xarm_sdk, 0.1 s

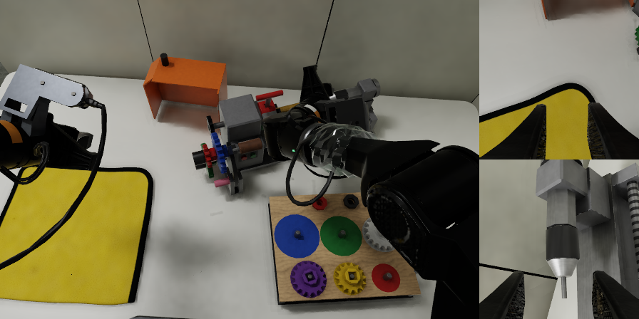R 484 -204 140, 73 -46 -50, -65 -25 -72, 39. L 302 212 245, 62 -19 -77, -31 -95 -2, 22. Camera 6 -54 708, 51 3 -86, 6 -100 0
right.set_servo_cartesian([483.7, -203.5, 140.4, -124.9, -29.1, -103.5])
right.set_gripper_position(334)
left.set_servo_cartesian([302.0, 211.8, 245.3, -178.4, -40.0, -19.3])
left.set_gripper_position(191)

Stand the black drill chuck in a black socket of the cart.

right.set_servo_cartesian([482.9, -204.7, 138.4, -125.1, -29.4, -103.3])
right.set_gripper_position(341)
left.set_servo_cartesian([295.5, 221.5, 229.0, -180.0, -35.8, -15.8])
left.set_gripper_position(185)
